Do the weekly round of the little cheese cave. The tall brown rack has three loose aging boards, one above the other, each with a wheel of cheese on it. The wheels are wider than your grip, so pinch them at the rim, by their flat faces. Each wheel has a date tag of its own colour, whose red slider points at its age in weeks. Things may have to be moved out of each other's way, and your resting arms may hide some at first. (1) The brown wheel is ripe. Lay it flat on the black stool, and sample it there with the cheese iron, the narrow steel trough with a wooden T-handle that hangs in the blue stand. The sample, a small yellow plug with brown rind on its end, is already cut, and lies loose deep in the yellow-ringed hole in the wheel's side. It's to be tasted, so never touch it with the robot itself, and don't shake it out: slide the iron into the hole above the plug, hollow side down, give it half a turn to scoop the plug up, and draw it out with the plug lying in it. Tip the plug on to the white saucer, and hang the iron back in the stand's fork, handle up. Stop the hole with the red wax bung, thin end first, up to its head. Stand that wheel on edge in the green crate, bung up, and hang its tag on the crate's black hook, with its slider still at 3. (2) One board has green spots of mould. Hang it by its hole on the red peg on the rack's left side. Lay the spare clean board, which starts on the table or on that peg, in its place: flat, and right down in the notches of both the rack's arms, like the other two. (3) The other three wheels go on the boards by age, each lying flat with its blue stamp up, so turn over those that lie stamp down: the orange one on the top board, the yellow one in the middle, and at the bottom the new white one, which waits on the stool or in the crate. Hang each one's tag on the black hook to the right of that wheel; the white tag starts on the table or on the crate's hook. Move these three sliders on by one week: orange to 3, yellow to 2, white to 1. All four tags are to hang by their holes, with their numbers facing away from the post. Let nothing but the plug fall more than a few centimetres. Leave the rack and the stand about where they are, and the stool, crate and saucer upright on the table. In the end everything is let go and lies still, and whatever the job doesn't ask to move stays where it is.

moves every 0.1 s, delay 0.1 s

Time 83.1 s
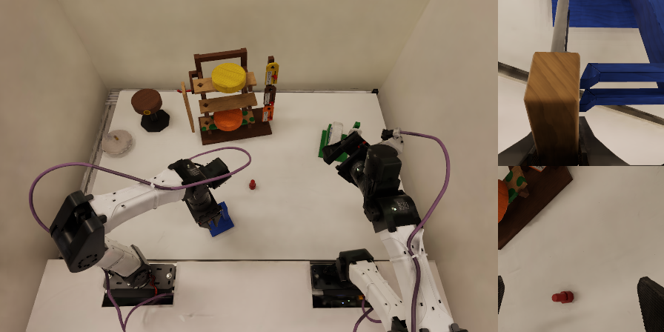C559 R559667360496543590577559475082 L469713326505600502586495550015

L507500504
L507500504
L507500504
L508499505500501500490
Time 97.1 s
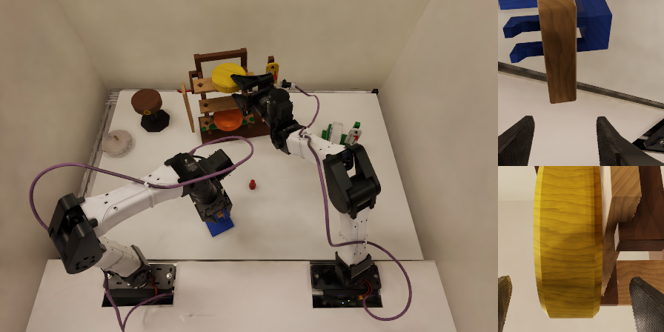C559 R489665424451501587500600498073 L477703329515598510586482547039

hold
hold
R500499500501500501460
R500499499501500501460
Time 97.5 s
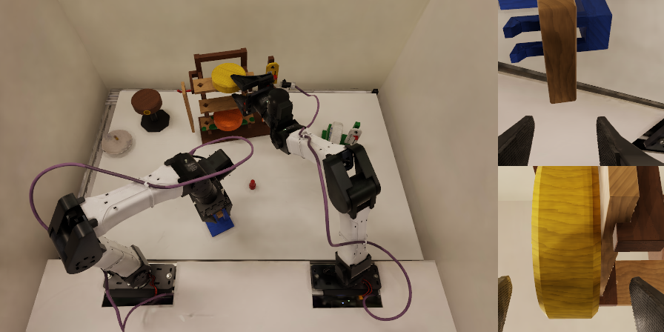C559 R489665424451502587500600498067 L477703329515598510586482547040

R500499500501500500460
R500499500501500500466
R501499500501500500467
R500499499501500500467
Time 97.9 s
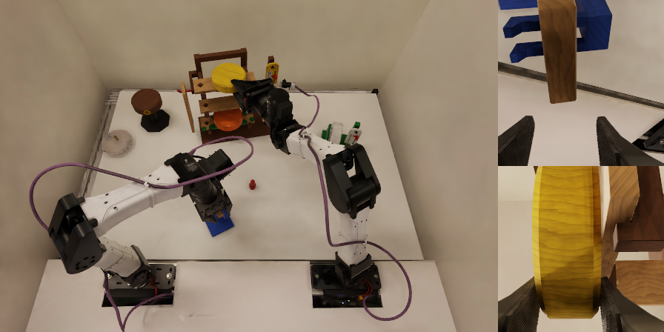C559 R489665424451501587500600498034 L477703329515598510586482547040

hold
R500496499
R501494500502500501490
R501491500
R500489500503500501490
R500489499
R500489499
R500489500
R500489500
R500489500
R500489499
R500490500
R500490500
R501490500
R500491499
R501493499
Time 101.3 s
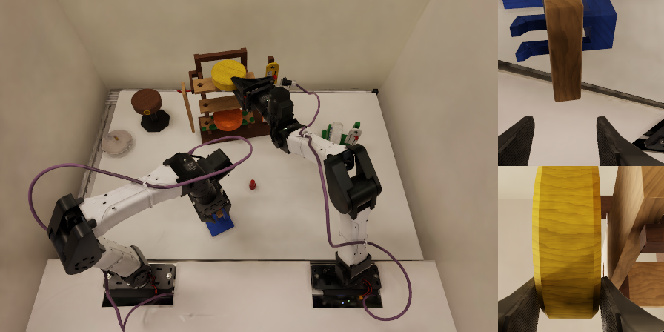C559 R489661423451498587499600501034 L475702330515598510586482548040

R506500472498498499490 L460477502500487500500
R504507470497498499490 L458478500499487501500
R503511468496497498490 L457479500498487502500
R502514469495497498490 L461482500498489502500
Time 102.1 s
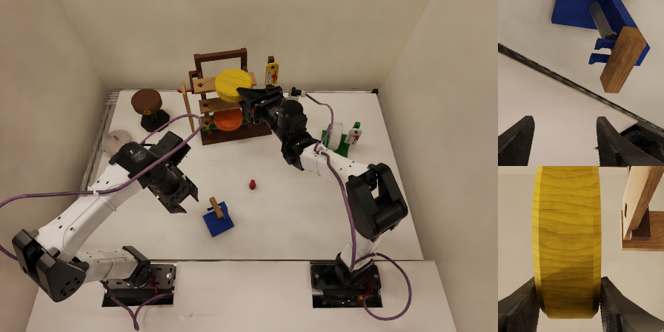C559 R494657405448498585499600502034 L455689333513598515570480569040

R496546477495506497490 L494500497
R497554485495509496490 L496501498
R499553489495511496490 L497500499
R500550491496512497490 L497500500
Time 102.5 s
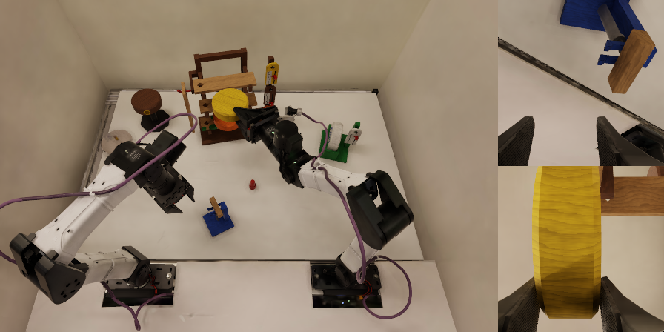C559 R491666395449501586501600499034 L453689332512598514570481569040

R499550492496511496490 L497500500
R500551495495510496490
R502545498495508495490
R504537501502507484490
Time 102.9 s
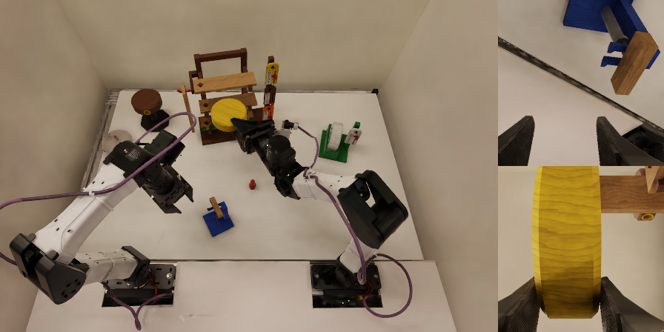C559 R489673392455501589501600499034 L452689332512598514570482569040

R504529501508505473490
R504527501517504455490
R502526500523502441490
R501523499527502431490
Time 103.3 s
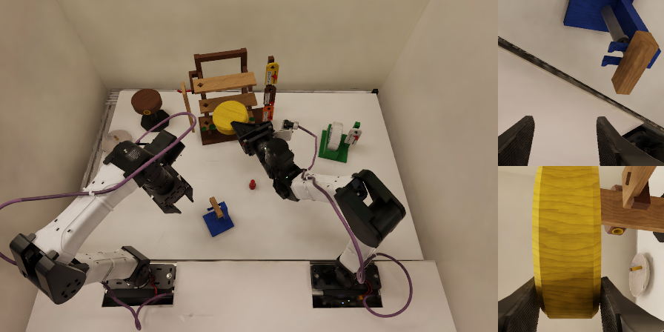C559 R490676392458501591523597509034 L452689332512598514571482568040

R501518500530502426490
R502513500532502425490
R505512501533502424490
R507514501532502423490
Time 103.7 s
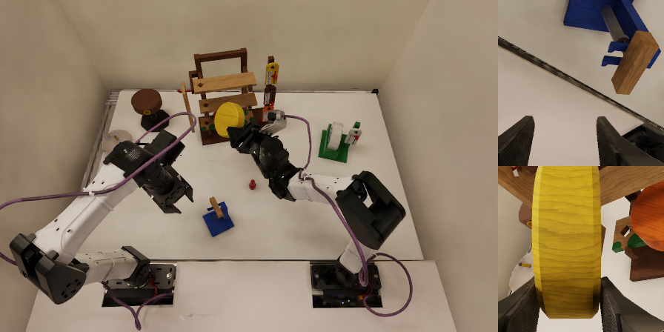C559 R488677391458501591574558533034 L452689332512598514571482568040

R508515502532503422490
R507515502533503421490
R507516502533503421490
R506519503533504420490
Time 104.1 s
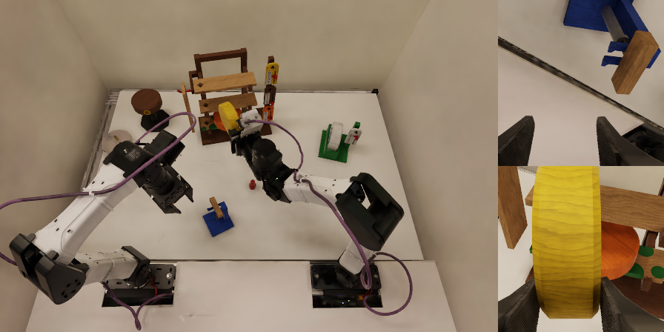C559 R488675391458499591590487541034 L452689332512598514571482568040

R505522504532504420490
R504522504533504420490
R503517504533503421490
R503512503531502430490
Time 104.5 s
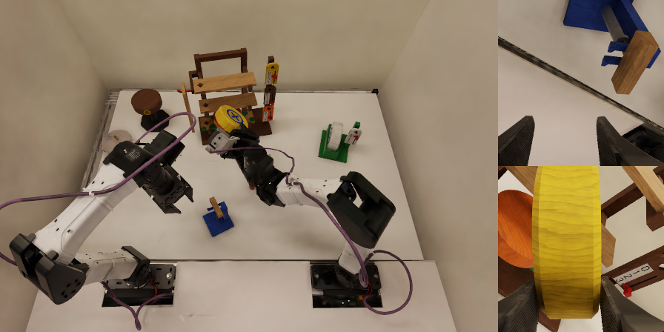C559 R487677390459501591555421526034 L452689332512598514571482568040

R503512502527502438490
R500514506517503457490
R499519509509504472490
R497523512503504483490
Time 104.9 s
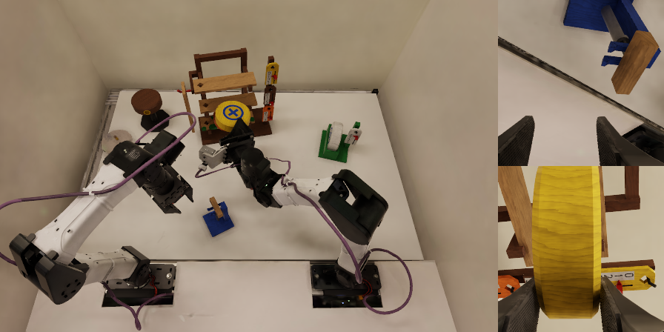C559 R488675392459499591509400503034 L452689332512598514571482568040

R498521511500504490490
R499517511499504494490
R499515511499504496490
R499516512499504496490
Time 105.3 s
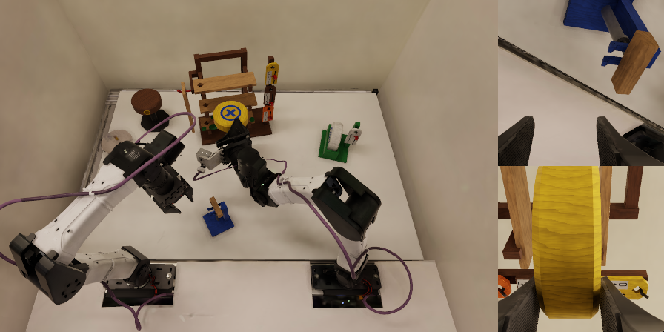C559 R486677393459500591501400500034 L452689332512598514571482568040

R500519514498504496490
R501520513497504496490
R501520510497504496490
R501519507497503496490
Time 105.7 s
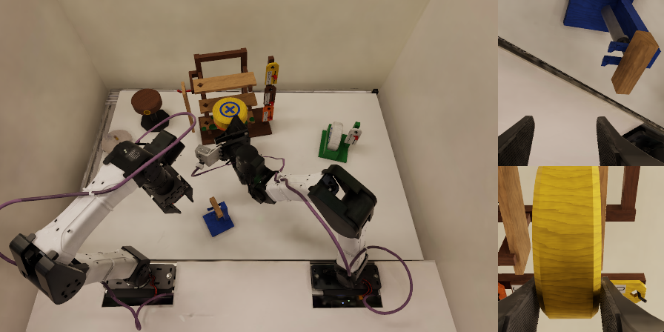C559 R485677396461498592502400499034 L452689332512598514571482568040

R501520505497503496490
R502521505497503495490
R502521505497503495490
R502521505497503495490
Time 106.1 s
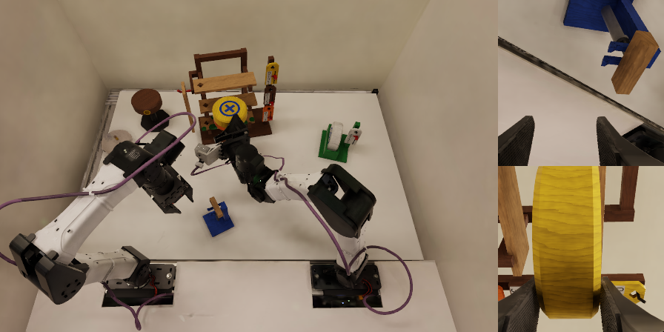C559 R485677397461498592502400499034 L452689332512598514571482568040

R502519504497503496490
R502512503498502497490
R502504501
hold
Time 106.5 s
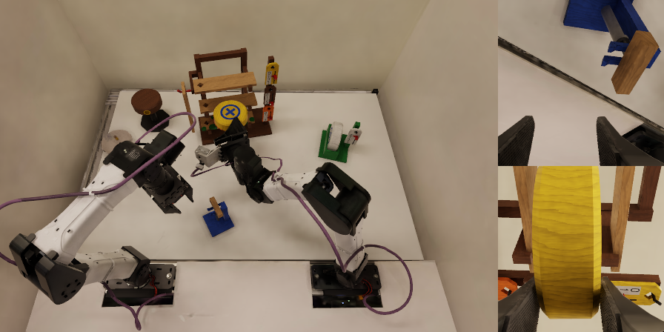C559 R485682398463502593499400501034 L452689332512598514571482568040

hold
hold
hold
R498500509500501500490
R495501518500502501490
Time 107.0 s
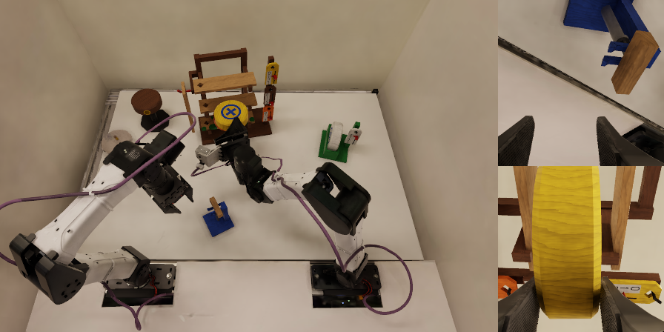C559 R486682398463502593498400501034 L452689332512598514571482568040

R493501528501503502490
R492507533501504502490
R492512533500504501490
R491513532500503501490
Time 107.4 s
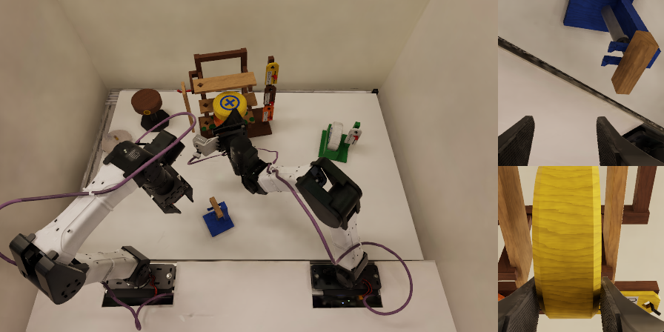C559 R484680407467498594501400499034 L452689332512598514571482568040

R493509521
R494508519501502501490
R494507517
R492507518501501502490
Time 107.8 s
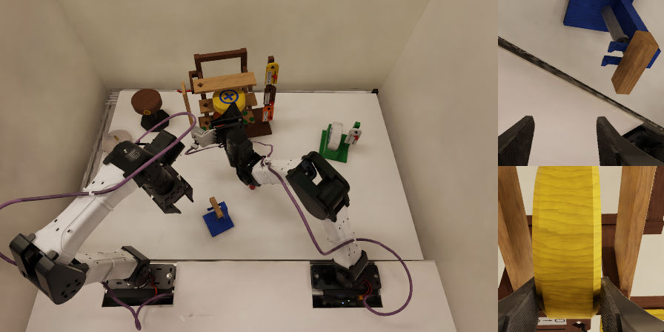C559 R483682415470497595502400497034 L452689332512598514571482568040

R494510516
R496512512
R496512509499500500490
R496510508
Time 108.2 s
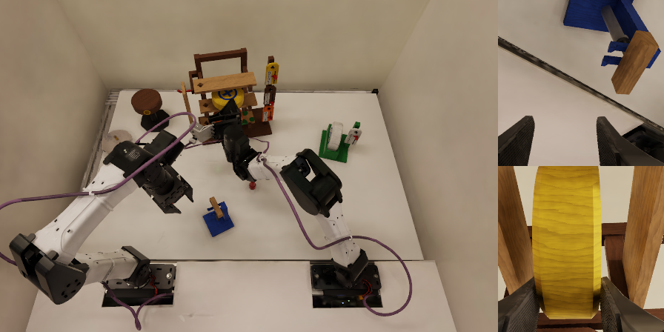C559 R482684420472496596503400496034 L452689332512598514571482568040

R496507505
R497509504
R497512502499499499490
R497515502498499499490
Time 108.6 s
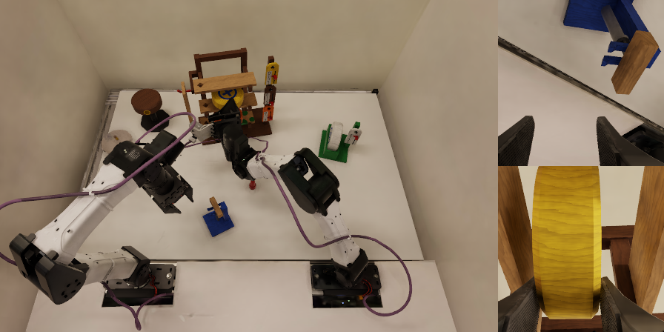C559 R481685421473496596503400496034 L452689332512598514571482568040

R497512501
R497508500
R498504500
R498504500
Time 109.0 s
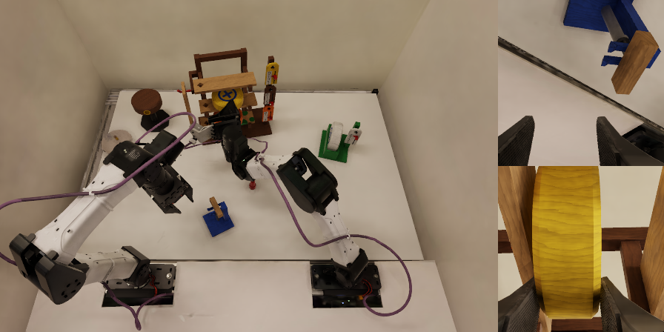C559 R481687422473497596502400497034 L452689332512598514571482568040

R498504500
R498504500
R498504500
R498504500
R498504500
R498502500
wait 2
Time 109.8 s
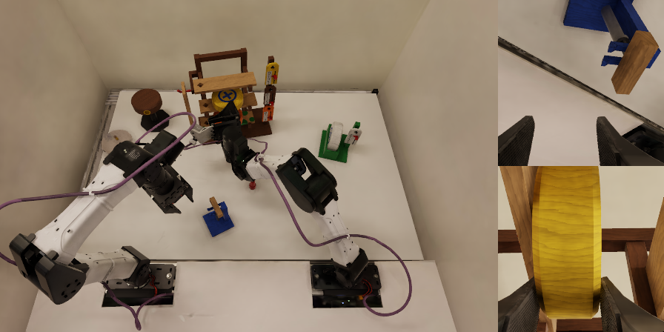C559 R481689422473498596502400498034 L452689332512598514571482568040

hold
R499499500500500500539
R499499500500500500539
R500499500500500500537
R500505499
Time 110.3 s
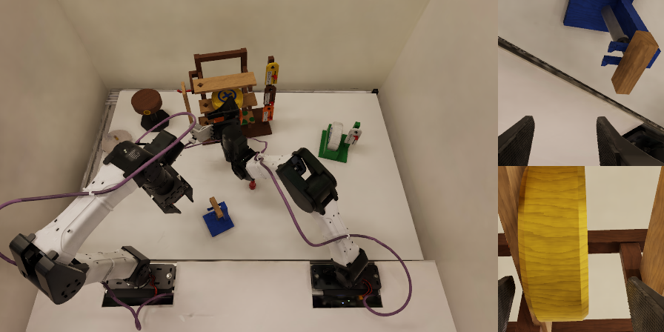C559 R481687422473496596504400496070 L452689332512598514571482568040

R501509498498500498500
R501509498498500498500
R501509499498500498500
R502509496497500497500
R503509493497500497500
R503509492497500497500
R503505494498500498500
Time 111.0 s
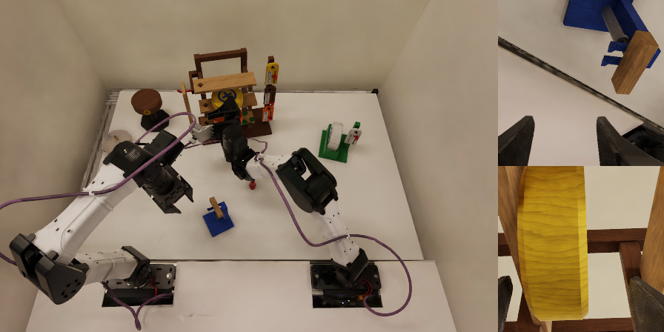C559 R481688422473496596503400497072 L452689332512598514571482568040

R503498496
R502496497
R503496497
R503496497
R502495497
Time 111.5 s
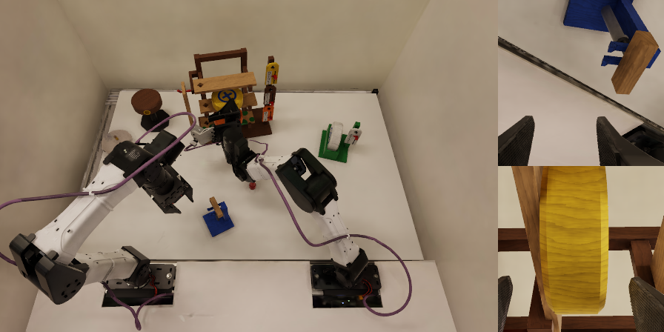C559 R481690421473498596501400499072 L452689332512598514571482568040

R501493498
R501492499
R501496499
hold
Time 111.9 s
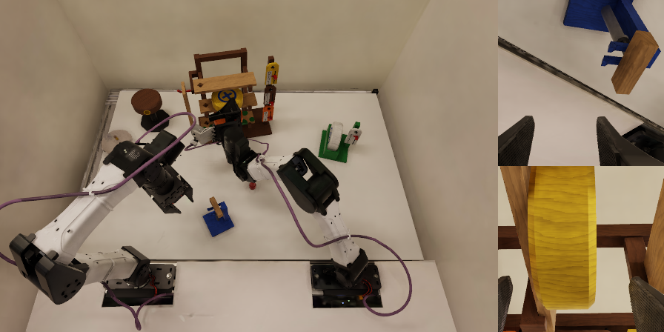C559 R482688421473497596502400498072 L452689332512598514571482568040

R500504500
R500506500
R499504500
R499503500
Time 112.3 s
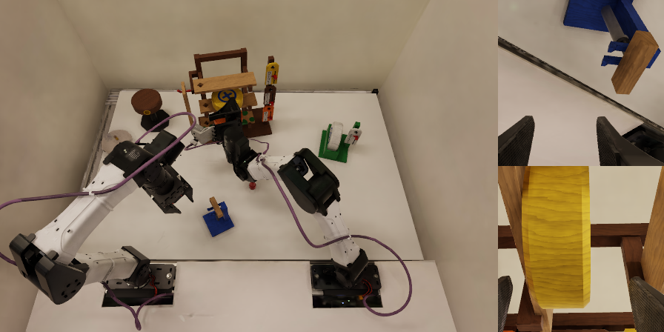C559 R482687421473498596502400498072 L452689332512598514571482568040

R500503500
R500502500
R500503500
R500502500
R500502500
R500502500
R500502500
R500502500
R500502500
R499502500
R499502500
R501502494499499499500
R503503488498498498500
R506502480497498497500
R506493475498497498500
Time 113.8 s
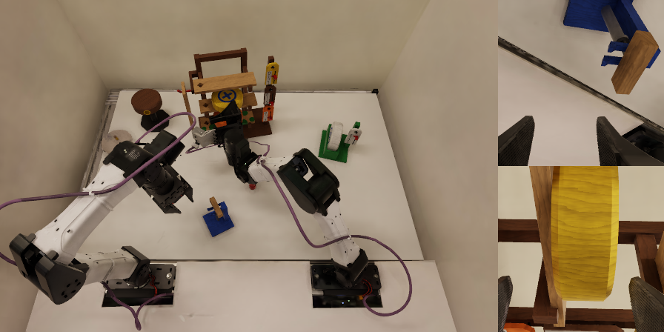C559 R483692419473502596499400501072 L452689332512598514571482568040

R503490472
R501499470500498500500
R498515472500500499500
R497524475500501499500
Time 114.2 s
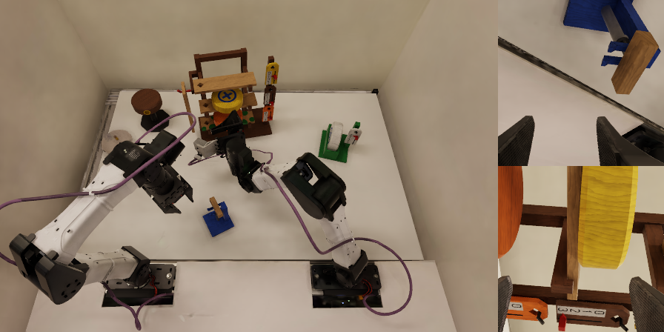C559 R484697409470508595493400506072 L452689332512598514571482568040

R497520480501502501500
R498526487501504501500
R500534492500504499500
R501537496499504498500
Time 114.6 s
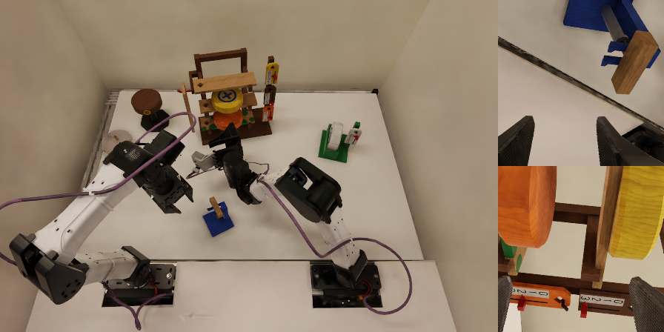C559 R482702403471508595493400506072 L452689332512598514571482568040

R502527497500503499500
R501516504501503501500
R499510509502503503500
R497509512502503503500
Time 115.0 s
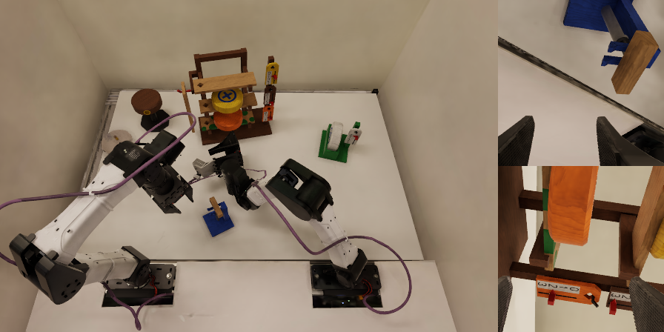C559 R482711402473511596489401508072 L452689332512598514571482568040

R496506513503503503500
R497498515503503504500
R497493515504503505500
R497491516504503506500
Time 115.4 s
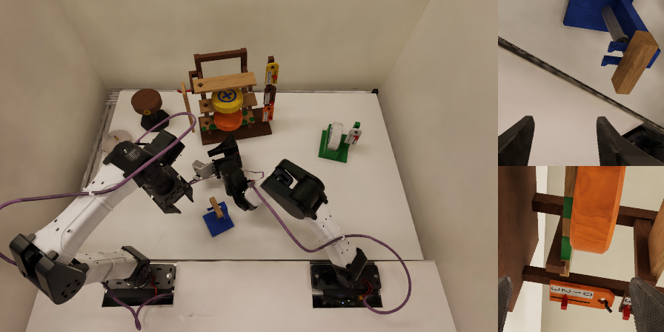C559 R481715404475511596489401509072 L452689332512598514571482568040

R497493516504503505500
R499496517503503505500
R501497515503503504500
R501496512503502503500
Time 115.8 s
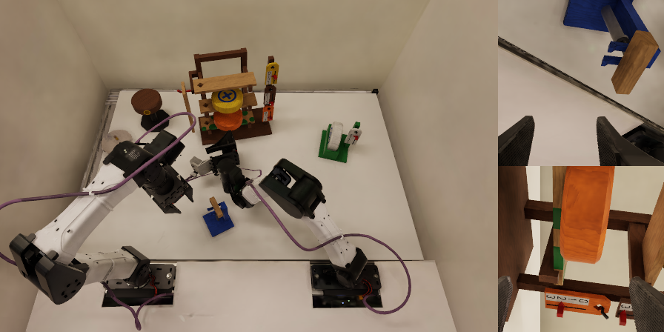C559 R480714406475509597491401507072 L452689332512598514571482568040

R501496509502502503500
R501496508502502503500
R501496508502501503500
R500496508502501503500
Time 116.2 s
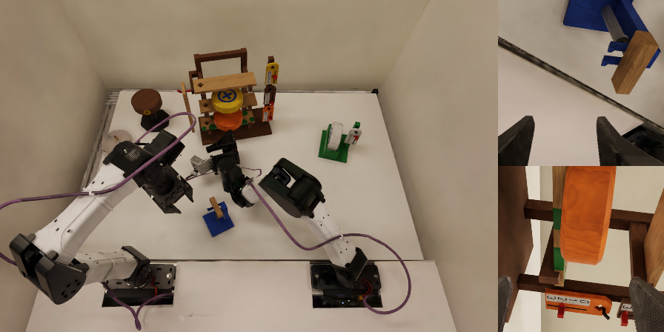C559 R480714407476509597492401507072 L452689332512598514571482568040

R501496507502501503500
R500497504
hold
hold
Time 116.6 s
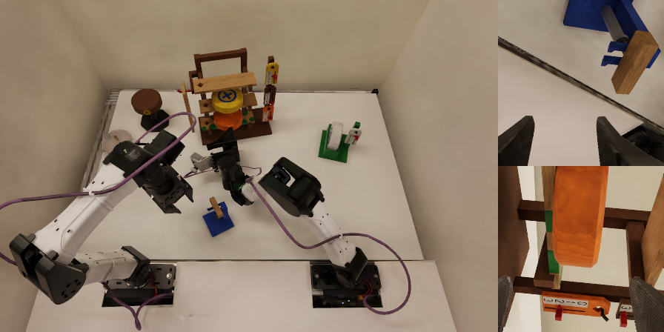C559 R480713409477506597494400505072 L452689332512598514571482568040

hold
hold
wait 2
R499501506501501501500
R498500512502502502500
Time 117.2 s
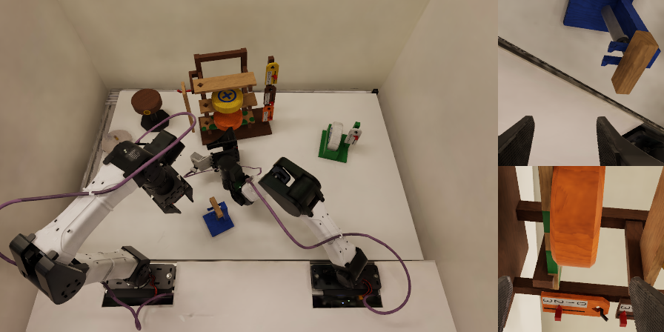C559 R480713409477506597495400505072 L452689332512598514571482568040

R498500518503502503500
R500500520502503502500
R502499517502503502500
R501498514502502502500
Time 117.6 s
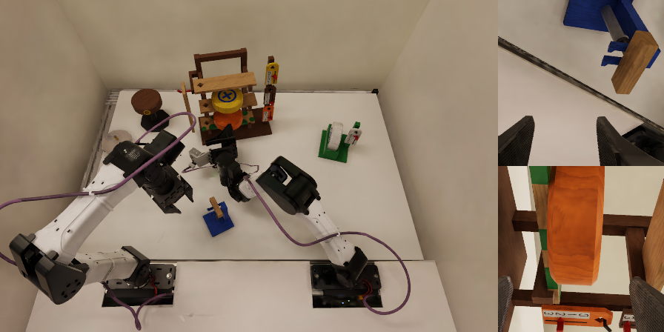C559 R479713414479502598498400502072 L452689332512598514571482568040

R499499511
R499500510501501501500
R499500509
R499501509501501500500
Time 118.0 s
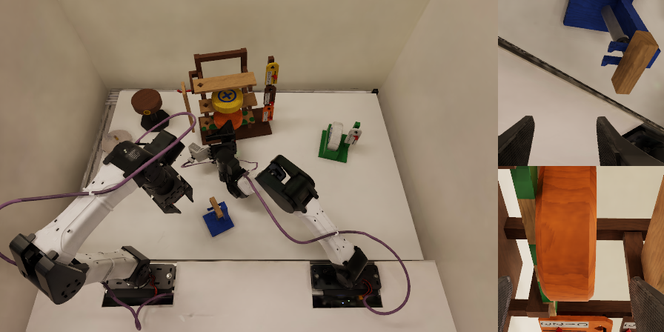C559 R479712418481500598501400500072 L452689332512598514571482568040

R499502509501501500500
R499502509
R501502506
R502501504
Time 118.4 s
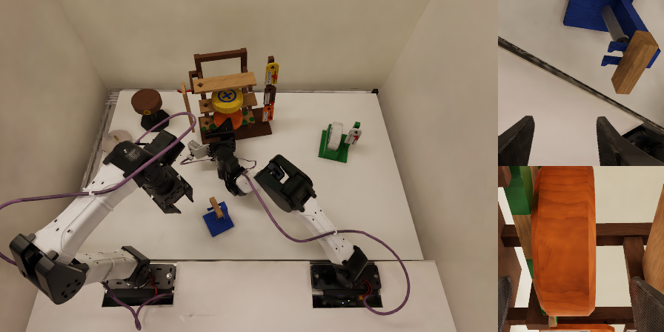C559 R478712420481498598502400498072 L452689332512598514571482568040

R501500502
hold
hold
R500501501500500499460
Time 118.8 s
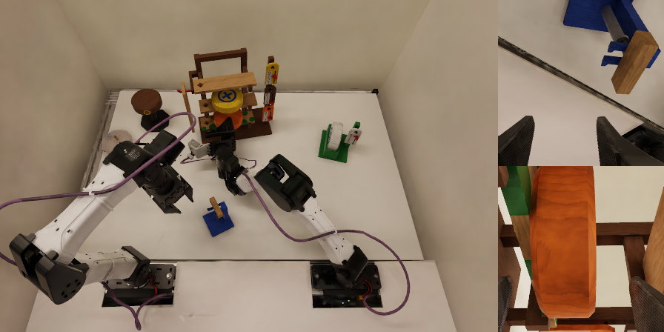C559 R478712420482498598502400498072 L452689332512598514571482568040

R500501501500500499460
R500501501500500499460
R500501500500500499466
R500501500500500499467
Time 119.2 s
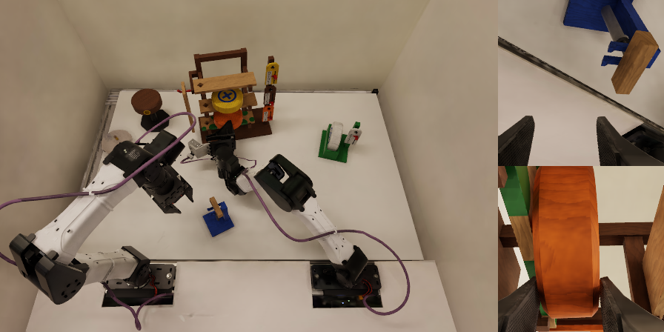C559 R478712421482498598502400498034 L452689332512598514571482568040

R500501500500500499467
hold
R500498500
R500496500
R500493500500500500490
R500491500501500501490
R500491500
R500491500
R500491500
R500491500
R500491500
R500492500
R500492500
R500492500
R500492500
R500492500
R500492500
R501493500
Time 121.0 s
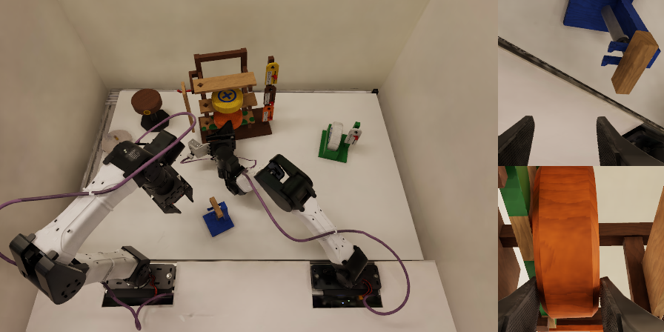C559 R478712421482498598502400498034 L452688332512598514571482568040

R501493500
R501493500
R501494500
R500494499
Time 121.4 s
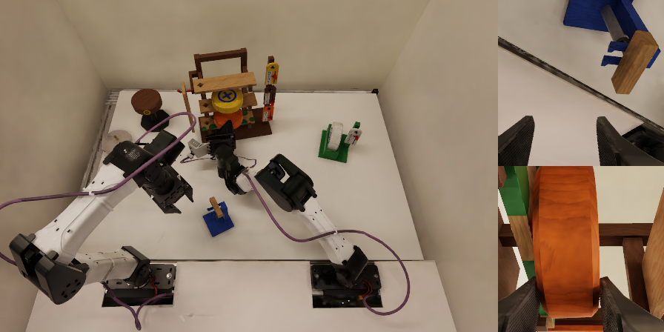C559 R479712421482499598501400499034 L452688332512598514571482568040

R500494499
R499495499
R499495499
R499497499
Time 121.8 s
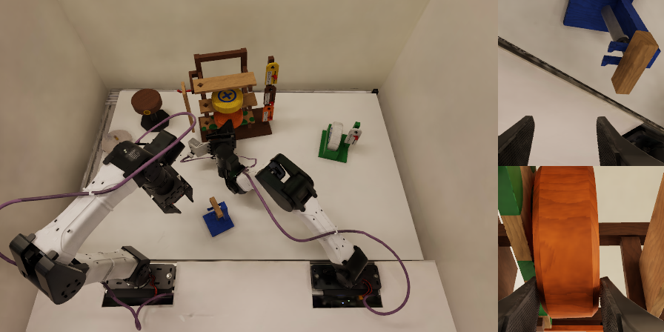C559 R479711421482498598502400499034 L452688332512598514571482568040

R499498499
R499498499
hold
hold
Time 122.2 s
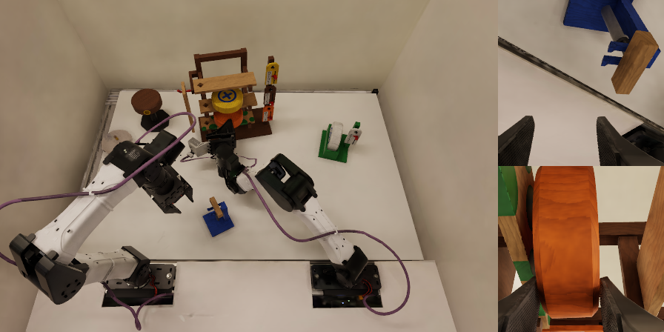C559 R479710421482498598502400498034 L452688332512598514571482568040

hold
hold
hold
hold
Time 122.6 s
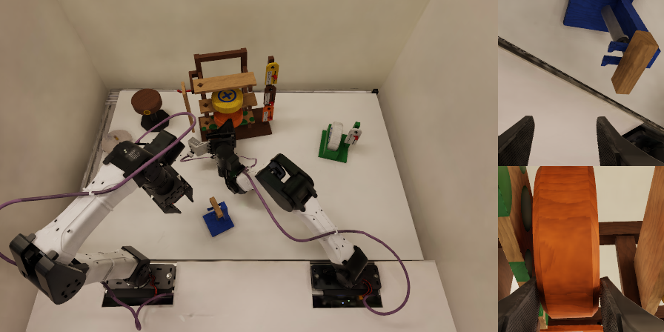C559 R479710421482497598503400497034 L452688332512598514571482568040

hold
R502498494499499499490 L494500493
R504494487498499498490 L488500486
R506492481498498497490 L479501475
R505489479498497498490 L471504464
R501490481499497498490 L474506466496501502500
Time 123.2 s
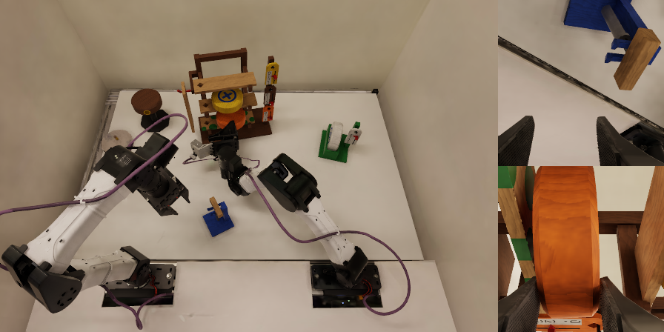C559 R482709417482500598500400500034 L448687328514597518569477569040

R499494477498496498490 L477506469495502503500
R499498473497496497490 L481508473494503503500
R502500465496495495490 L486509479494503503500
R504498460496494495490 L490508484495503502500
